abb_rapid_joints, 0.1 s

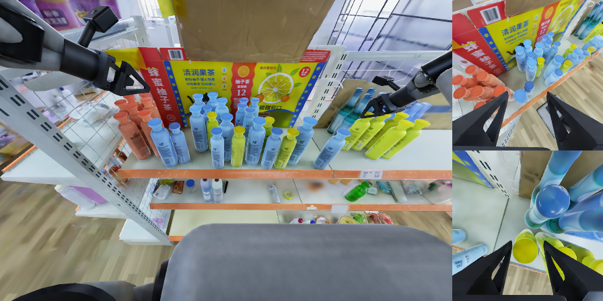R joints -43 56 -8 -73 2 60 -68, 579 -517 174, 43 12 -90, 28 -96 0, 56. L joints -96 98 -74 -116 79 36 -32, 440 288 344, 63 -44 -64, -57 -82 0, 69. Torso joints 704. Base. Camera 66 60 494, 69 0 -72, 1 -100 0
T_ROB_R: MoveAbsJ [-43.0,55.6,-7.8,-72.7,2.4,60.1,-68.2], vmax, fine, tool0;
T_ROB_R: g_MoveTo 56.1;
T_ROB_L: MoveAbsJ [-95.5,97.9,-74.0,-115.9,79.2,35.8,-31.9], vmax, fine, tool0;
T_ROB_L: g_MoveTo 69.3;
Set_torso [704.0];
Set_base [0.0,0.0,0.0];

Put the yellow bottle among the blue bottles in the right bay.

T_ROB_R: MoveAbsJ [-44.8,55.5,-8.7,-72.0,1.9,60.1,-69.4], vmax, fine, tool0;
T_ROB_R: g_MoveTo 57.4;
T_ROB_L: g_MoveTo 70.3;
